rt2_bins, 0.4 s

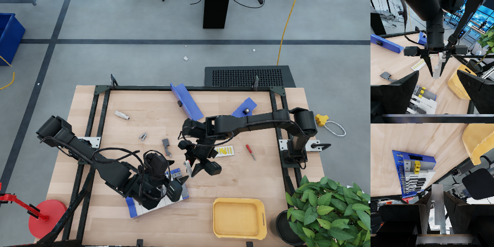R -105 -8 162, -67 40 -63, -69 -66 31, 23. L -113 36 229, 42 -74 -52, -71 -63 33, 80. Camera -293 -2 1013, 42 2 -91, 1 -100 -2

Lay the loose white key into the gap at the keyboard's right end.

0 128 128 128 128 128 128 217 123 125 122 129 127 134 0
